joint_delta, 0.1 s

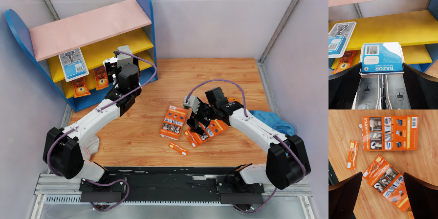R joints 26 78 53 -31 -28 -35, 257 -110 125, 22 64 -74, 94 -33 -1, 90. L joints -31 83 66 11 -57 1, 422 221 324, 89 45 -7, 44 -89 -12, 80. Camera -159 2 961, 50 3 -86, 1 -100 -3

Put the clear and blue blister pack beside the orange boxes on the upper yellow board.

L500479509540500506459
